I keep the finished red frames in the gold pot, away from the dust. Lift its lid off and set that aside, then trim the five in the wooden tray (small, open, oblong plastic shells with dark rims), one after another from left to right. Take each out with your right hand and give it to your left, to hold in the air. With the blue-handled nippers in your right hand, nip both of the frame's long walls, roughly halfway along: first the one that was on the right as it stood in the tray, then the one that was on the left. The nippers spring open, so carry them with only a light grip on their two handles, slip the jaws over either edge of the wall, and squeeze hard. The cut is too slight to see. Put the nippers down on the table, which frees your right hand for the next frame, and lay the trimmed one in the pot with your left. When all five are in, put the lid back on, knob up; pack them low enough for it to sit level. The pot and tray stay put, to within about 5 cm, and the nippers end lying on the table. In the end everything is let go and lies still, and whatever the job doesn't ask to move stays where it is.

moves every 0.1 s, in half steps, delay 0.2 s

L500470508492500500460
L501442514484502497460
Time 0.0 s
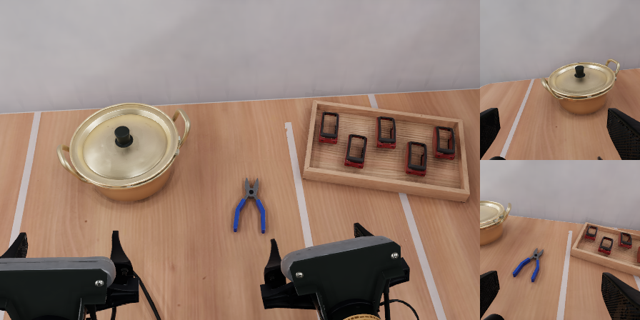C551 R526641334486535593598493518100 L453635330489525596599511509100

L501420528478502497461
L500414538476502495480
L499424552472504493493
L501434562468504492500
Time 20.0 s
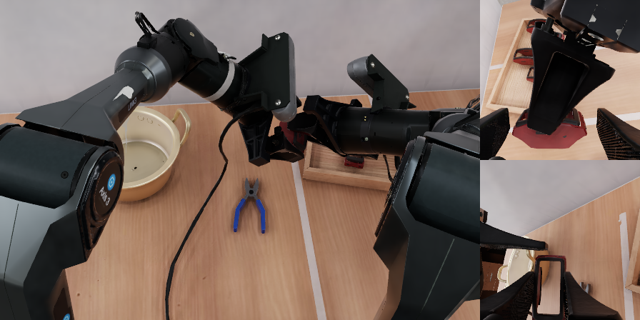C551 R523641379431550552564576512029 L523640375568572510498515401081

L498514504500500502488
L498512502500498502488
L498508502500498502488
L498504500500500502488
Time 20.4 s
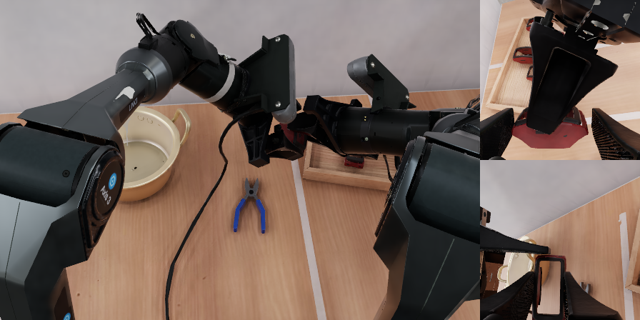C551 R523641379431550551564576511029 L523642376568573510498515401067

L498502498500500500488
L498502498500500500488
L498502498500500502494
L498500498500502502494
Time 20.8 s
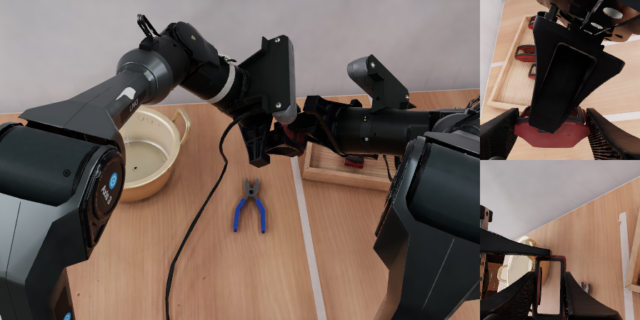C551 R523641379431550551564576511029 L523642376568573511499516401062

R500500500500500500518 L498500498500500500494
R500500500500500500518 L498500500500500500504
R500500500500498500512
L500496502
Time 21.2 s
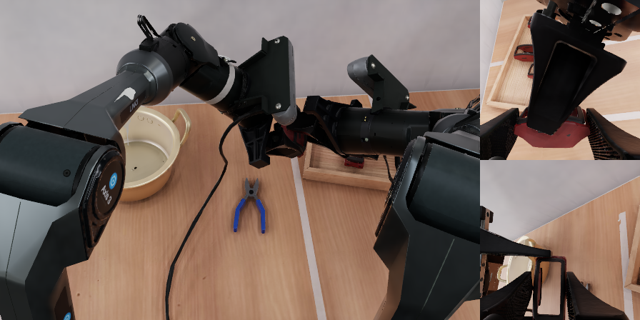C551 R523641379431550551564576511044 L523643376568573511499515401062

L500496502
L500496502
L500496502
R521488483498500494500 L500496502
R542476464497500488500 L500496502
R552472455495502484500 L500496502
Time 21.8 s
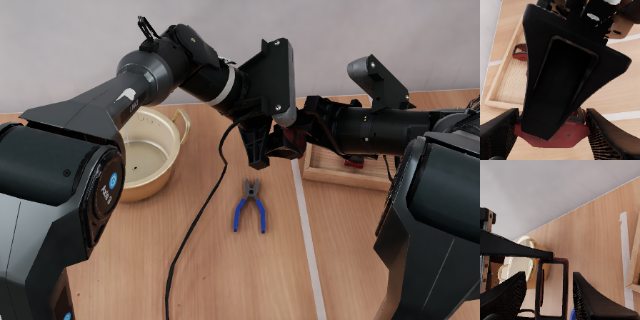C551 R524641378431550551564576511045 L523643376568573511499515401062

R547492450489500473500
R537516446486500467500
R528530451484502465520 L501486530502500490500
R524536459484504465520 L501474558505498480500
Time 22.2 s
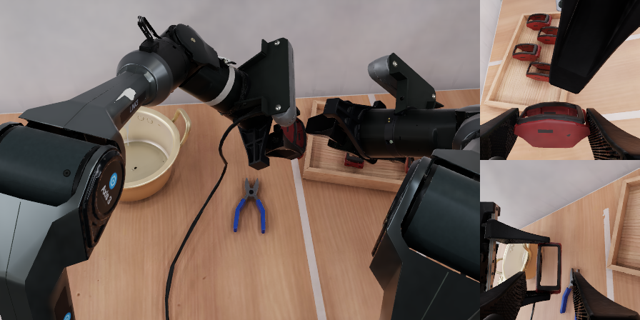C551 R531638371437560549572569508045 L523643376568573511499515401062

R522538463486504467511 L500468574503496474500
R514538469486504469500 L500468578501496470500
R505538470488502469500 L502466578500496468500
R501538474488502469500 L502466576502498468500
